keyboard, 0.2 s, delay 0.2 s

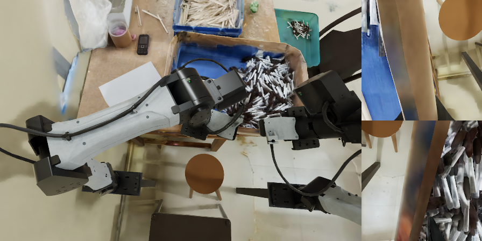R 264 516 148, -16 97 20, -11 -22 97, 11. L 38 515 170, 12 98 14, -29 17 -94, 14. Camera 729, -3 94 33, 100 3 0

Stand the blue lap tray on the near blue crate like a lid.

R> d10 f3 w8 e1 x11 L> d8 f2 w11 e1 x14
